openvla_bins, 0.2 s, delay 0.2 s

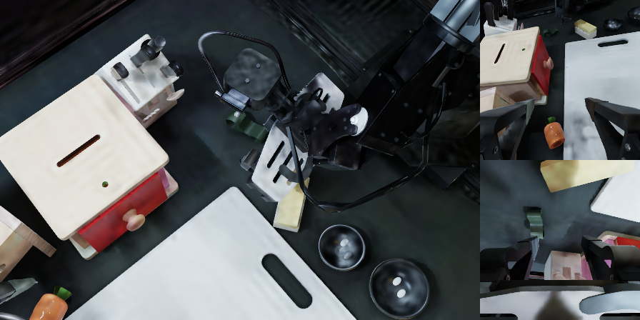R 25 -19 688, -48 3 88, -53 78 -32, 49. L -194 154 562, 52 -37 77, 66 75 -9, 61. Camera 697, 0 -39 -92

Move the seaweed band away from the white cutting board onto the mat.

129 123 130 128 128 128 201 128 128 128 128 128 128 255
